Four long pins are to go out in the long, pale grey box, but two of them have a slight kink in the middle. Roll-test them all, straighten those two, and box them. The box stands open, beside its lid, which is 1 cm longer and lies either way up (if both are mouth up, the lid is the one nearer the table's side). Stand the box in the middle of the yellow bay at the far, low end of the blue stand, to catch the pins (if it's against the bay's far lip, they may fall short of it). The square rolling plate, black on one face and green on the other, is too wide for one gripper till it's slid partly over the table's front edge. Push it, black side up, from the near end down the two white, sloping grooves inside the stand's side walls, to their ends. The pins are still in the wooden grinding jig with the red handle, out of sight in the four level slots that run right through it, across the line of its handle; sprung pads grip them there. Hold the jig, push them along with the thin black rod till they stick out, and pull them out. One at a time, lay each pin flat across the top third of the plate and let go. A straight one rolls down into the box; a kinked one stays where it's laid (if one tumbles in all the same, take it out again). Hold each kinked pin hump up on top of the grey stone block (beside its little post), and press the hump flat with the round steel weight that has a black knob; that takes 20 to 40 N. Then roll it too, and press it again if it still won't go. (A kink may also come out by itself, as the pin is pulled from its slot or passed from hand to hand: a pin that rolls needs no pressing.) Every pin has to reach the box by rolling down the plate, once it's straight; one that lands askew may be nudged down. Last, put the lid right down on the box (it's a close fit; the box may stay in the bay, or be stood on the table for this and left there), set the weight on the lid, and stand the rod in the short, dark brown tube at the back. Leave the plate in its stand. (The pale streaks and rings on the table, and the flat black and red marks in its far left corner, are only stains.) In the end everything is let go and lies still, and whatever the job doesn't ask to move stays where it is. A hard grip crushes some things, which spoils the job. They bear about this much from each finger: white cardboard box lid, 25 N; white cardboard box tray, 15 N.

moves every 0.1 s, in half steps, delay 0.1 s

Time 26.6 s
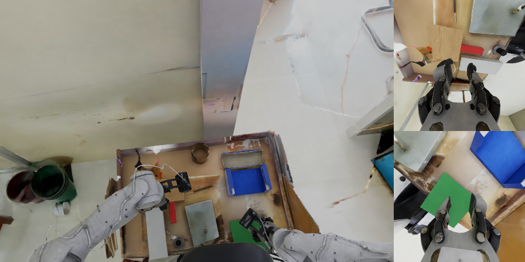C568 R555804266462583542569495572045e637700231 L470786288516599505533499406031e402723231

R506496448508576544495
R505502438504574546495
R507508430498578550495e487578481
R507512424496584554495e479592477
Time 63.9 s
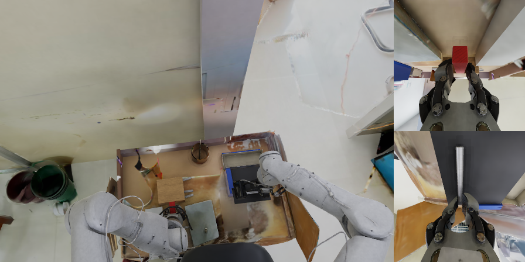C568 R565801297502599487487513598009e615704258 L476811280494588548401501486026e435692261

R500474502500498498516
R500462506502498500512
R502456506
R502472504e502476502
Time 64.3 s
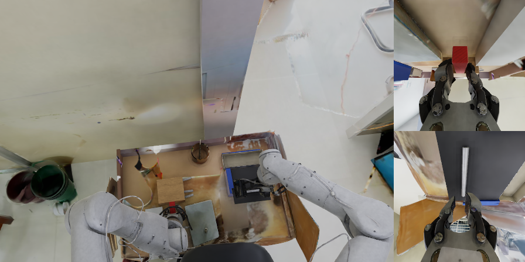C568 R564796298503599487486514598023e615702258 L476811280494588548401501486026e435692261

R500490504e498486504
hold
hold
hold
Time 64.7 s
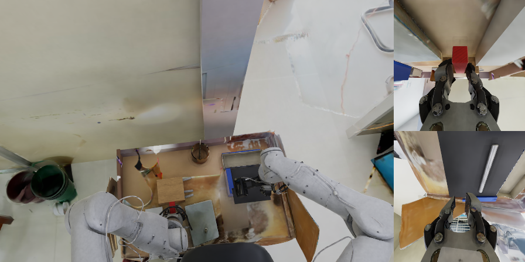C568 R565794298503599487486513598023e616700258 L476811280494588548401501486026e435692261

hold
hold
hold
hold
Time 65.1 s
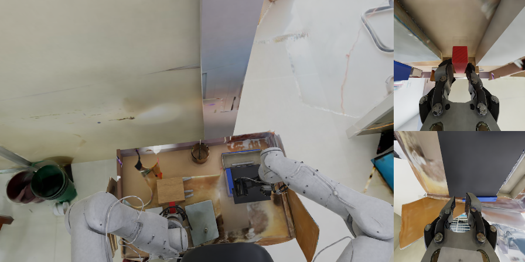C568 R565794298503599487486513598023e616700258 L476811280494588548401501486026e435692261

hold
hold
R452498500
R404496500504500500500
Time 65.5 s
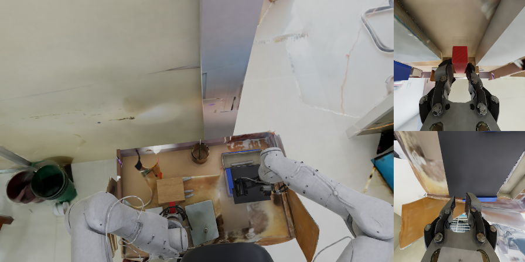C568 R563794298503599487487513598023e614700259 L476811280494588548401501486026e435692261

R380496501508498502500
R384500501508498502500
R384502501508498502494
R384502503508500502494
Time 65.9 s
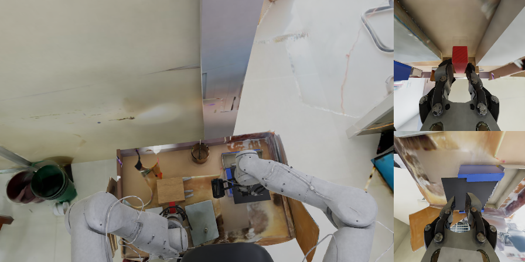C568 R540793299502600493486508599022e602701267 L476811280494588548401501486026e435692261

R384502503506500502494
R384502503506500502500
R386518503506500502500
R390532503506500502500
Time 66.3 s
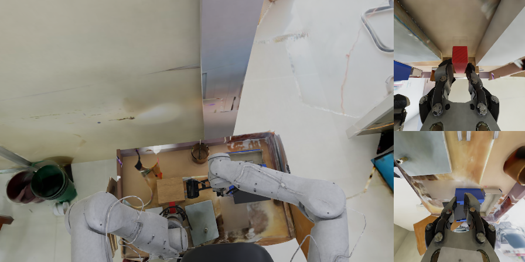C568 R517794300501600498486502599016e584704272 L476811280494588548401501486026e435692261

R400556503
R408570506
R452548502
R488518497
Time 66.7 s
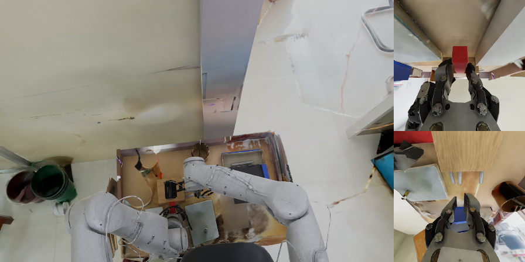C568 R497804300500600500486500599016e565711271 L476811280494588548401501486026e435692261

R504502504
R504502502
R504502502
hold
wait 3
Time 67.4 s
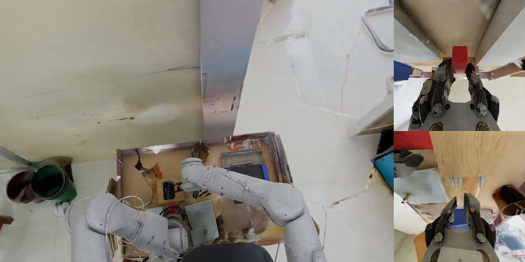C568 R497805300500600500486500599016e562712271 L476811280494588548401501486026e435692261

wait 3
R482518499500498500500
R466538496500494500500
R472542491
R490540494
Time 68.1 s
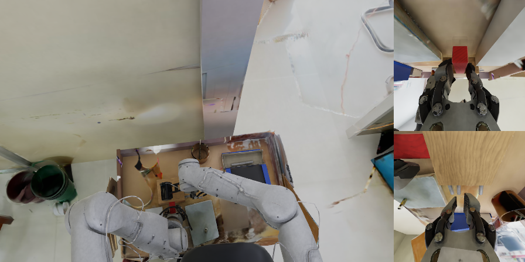C568 R493810300500600500484500599016e558715269 L476811280494588547401501486026e435692261

R502522500500502500484
R498506496500500500484
R496498498500500500491
R496500498500500500492
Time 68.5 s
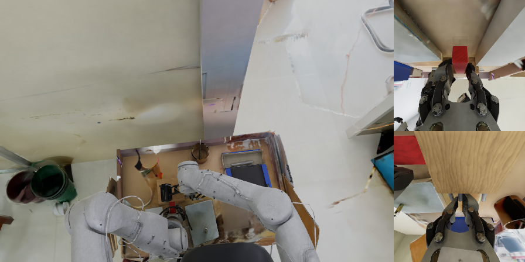C568 R493814300500600500484500599009e557717268 L476811280494588547401501486026e435692261

R496500500500500500492
R516498503
R538498504
R554500508
R555500513
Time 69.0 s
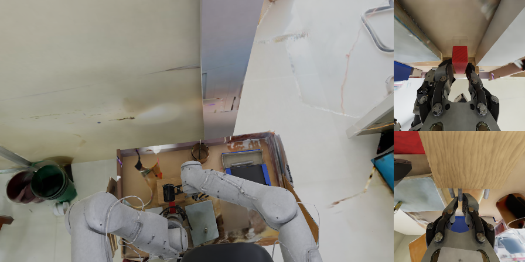C568 R497814300500600500484500599009e561716269 L477811280494588547401501486026e435692261

R556498511
R562496511
R542494508e544502500
R518490505e524504499
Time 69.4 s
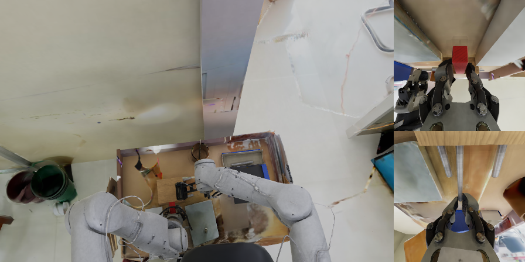C568 R509814303501600500485500599009e571715270 L477811280494588547401501486026e435692261

R508456494
R518424495
R536408506
R548414502500500502492
